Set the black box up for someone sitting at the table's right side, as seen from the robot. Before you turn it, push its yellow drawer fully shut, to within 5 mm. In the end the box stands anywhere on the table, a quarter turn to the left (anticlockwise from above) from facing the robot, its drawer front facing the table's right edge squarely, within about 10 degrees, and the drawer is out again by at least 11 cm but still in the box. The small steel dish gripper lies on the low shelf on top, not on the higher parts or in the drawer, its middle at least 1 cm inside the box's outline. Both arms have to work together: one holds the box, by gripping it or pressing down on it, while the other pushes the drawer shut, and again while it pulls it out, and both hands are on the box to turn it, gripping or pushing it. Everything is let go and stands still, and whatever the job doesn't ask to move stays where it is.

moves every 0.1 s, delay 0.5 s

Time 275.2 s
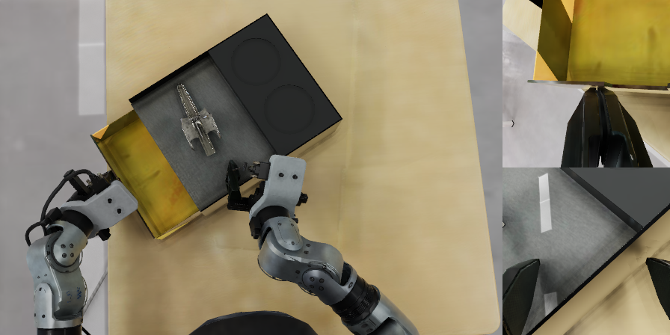C579 R503707286482562576593537491078e547687224 L448710285525565572553553434000e441681205

R502509495496500497500 L504496508498497494500
R503508495497500497500 L505495509498497494500
R503508495497500497500 L506494510498497493500
R503508495497500497500 L506494510498498493500
R503509495496500497500 L505495509498498494500
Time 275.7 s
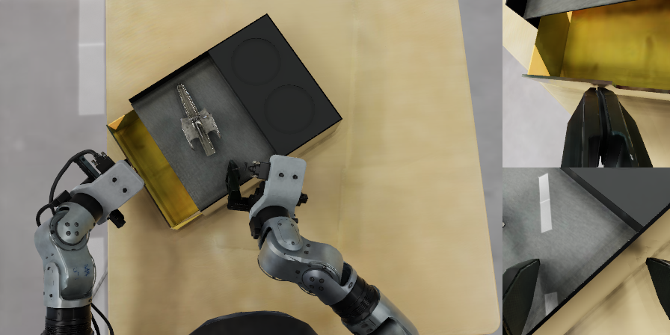C579 R503707286482562576592537491078e547687224 L453710288533566567561539431000e443683211

R503509495496500497500 L504495509498498495500
R503509495497500497500 L502495508499498496500
R503508495497500498500 L502495508500498496500
R503508495497500498500 L502494508501498497500
R503508495497500498500 L502494508501498497500
